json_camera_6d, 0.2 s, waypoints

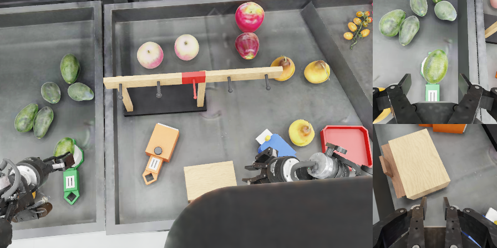R 171 139 977, -49 16 86, 25 -92 32, 31. L -352 91 947, 5 -19 98, 98 -18 -9, 81. Camera 1053, 0 -33 -94
{"right": {"position": [0.171, 0.139, 0.977], "rotation": [-0.837, -0.369, -0.403, 0.251, -0.915, 0.316], "gripper": 0.031}, "left": {"position": [-0.352, 0.091, 0.947], "rotation": [-0.195, -0.965, -0.173, 0.979, -0.183, -0.086], "gripper": 0.081}}

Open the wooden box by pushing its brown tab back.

{"right": {"position": [0.171, 0.139, 0.977], "rotation": [-0.837, -0.370, -0.403, 0.252, -0.915, 0.316], "gripper": 0.020}, "left": {"position": [-0.352, 0.091, 0.947], "rotation": [-0.195, -0.965, -0.173, 0.979, -0.183, -0.087], "gripper": 0.080}}
